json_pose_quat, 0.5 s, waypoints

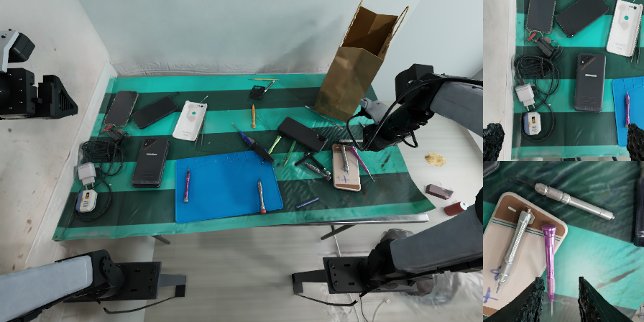R 327 -374 79, 16 -3 -99, 33 -94 8, 29. L 272 352 302, 45 -2 -89, 2 -100 3, 93. Camera -5 14 609, 48 -3 -88, -3 -100 1
{"right": {"position": [0.327, -0.374, 0.079], "rotation": [0.029, 0.982, 0.172, 0.076], "gripper": 0.029}, "left": {"position": [0.272, 0.352, 0.302], "rotation": [0.014, 0.972, 0.012, 0.232], "gripper": 0.093}}

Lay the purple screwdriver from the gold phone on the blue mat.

{"right": {"position": [0.320, -0.370, 0.035], "rotation": [0.002, 0.983, 0.182, 0.010], "gripper": 0.028}, "left": {"position": [0.273, 0.352, 0.300], "rotation": [0.013, 0.973, 0.011, 0.229], "gripper": 0.094}}
